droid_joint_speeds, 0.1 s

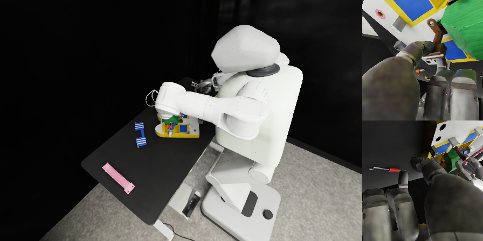R joints 111 -64 -63 99 -66 -36 -1, 406 -273 108, 14 47 -87, -97 26 -1, 15, tips -42 -84 194, -41 -105 194, -24 -79 96, -4 -83 91, 16 -88 80. L joints 104 -11 -54 72 -76 -17 22, 409 -25 98, -22 -15 -96, 60 -80 -1, 12, tips -40 84 193, -41 103 193, -25 76 100, -5 79 94, 14 83 85. Camera -22 656 935, 36 -57 -74, -84 -54 0

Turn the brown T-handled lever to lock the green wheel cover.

[0.00, 0.00, 0.00, 0.00, 0.00, 0.00, 0.00, 0.83, 0.000, 0.000, 0.000, 0.000, 0.000, 0.000, 0.000, 0.000, 0.000, 0.000, 0.000, 0.000, 0.000, 0.000, 0.000, 0.00, 0.00, 0.00, 0.00, 0.00, 0.00, 0.00, 0.83, -0.013, -0.024, 0.013, -0.003, 0.011, 0.005, 0.000, 0.000, 0.000, 0.000, 0.000, 0.000, 0.000, 0.000, 0.000]
